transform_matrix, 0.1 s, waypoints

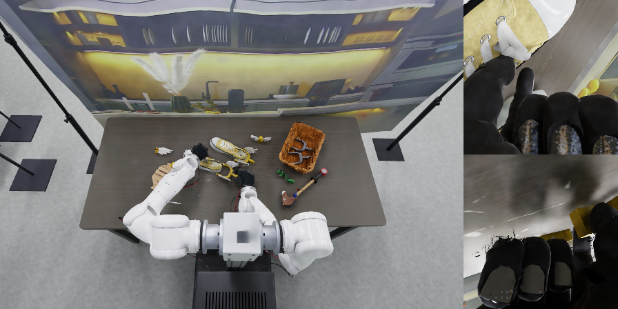R 417 5 25, 39 77 -51, -89 46 1, 9, tips 14 -148 196, 10 -158 188, 2 -128 109, 15 -127 98, 24 -125 89. L 530 202 48, 15 7 -99, 94 -33 12, 10, tips -6 152 185, -1 160 180, -18 123 105, -6 123 92, 0 126 80. Camera -151 42 1347, 47 -2 -88, 0 -100 2
right matrix: -0.243 -0.887 0.392 0.417 -0.445 0.461 0.768 0.005 -0.862 0.012 -0.506 0.025; gripper: 0.009; thumb: 0.014 -0.148 0.196; index: 0.010 -0.158 0.188; middle: 0.002 -0.128 0.109; ring: 0.015 -0.127 0.098; little: 0.024 -0.125 0.089
left matrix: 0.318 0.936 0.148 0.530 0.941 -0.331 0.072 0.202 0.116 0.116 -0.986 0.048; gripper: 0.010; thumb: -0.006 0.152 0.185; index: -0.001 0.160 0.180; middle: -0.018 0.123 0.105; ring: -0.006 0.123 0.092; little: 0.000 0.126 0.080

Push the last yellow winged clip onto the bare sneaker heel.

right matrix: -0.243 -0.883 0.401 0.422 -0.436 0.468 0.768 0.016 -0.867 0.012 -0.499 0.021; gripper: 0.000; index: 0.010 -0.159 0.188
left matrix: 0.320 0.938 0.133 0.527 0.940 -0.332 0.077 0.202 0.116 0.101 -0.988 0.043; gripper: 0.009; thumb: -0.006 0.151 0.185; index: -0.002 0.161 0.181
